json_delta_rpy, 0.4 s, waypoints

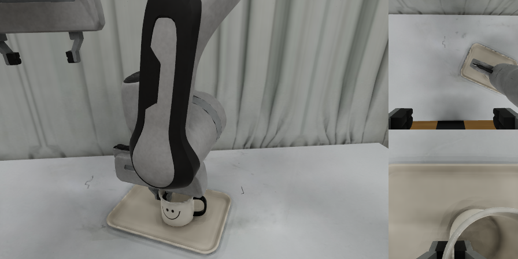R 352 77 53, 13 -6 -99, -39 -92 0, 5. L 325 248 363, 0 -2 -100, 2 -100 2, 78. Camera -93 44 421, 90 -7 -42, -8 -100 0

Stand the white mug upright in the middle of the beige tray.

{"right": {"position": {"x": -1.8, "y": -0.7, "z": -0.8}, "rotation": {"roll": 0.1, "pitch": -0.1, "yaw": 0.1}, "grip": 0.41}, "left": {"position": {"x": 2.6, "y": -4.3, "z": -24.9}, "rotation": {"roll": -0.4, "pitch": 0.3, "yaw": -1.9}}}
